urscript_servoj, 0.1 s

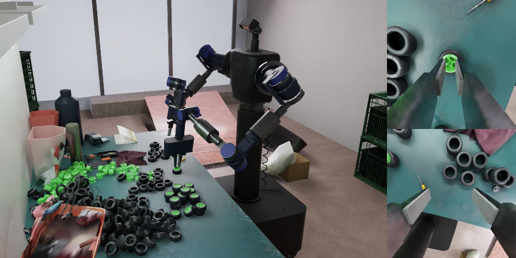R joints 137 -81 -120 -105 29 125 42, 386 -136 131, 25 6 -97, 26 -97 1, 68. L joints 41 78 -31 -90 -50 92 8, 431 88 50, 2 -21 -98, -100 -8 0, 15. Camera 938 1739 885, -32 -88 -34, -94 34 0
servoj([2.3852, -1.4131, -2.0940, -1.8329, 0.5098, 2.1853, 0.7312]) # right
rq_move(63) # right
servoj([0.7230, 1.3695, -0.5329, -1.5757, -0.8681, 1.5995, 0.1409]) # left
rq_move(212) # left

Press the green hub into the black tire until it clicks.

rq_move(61) # right
servoj([0.7272, 1.3687, -0.5286, -1.5700, -0.8652, 1.5894, 0.1438]) # left
rq_move(215) # left
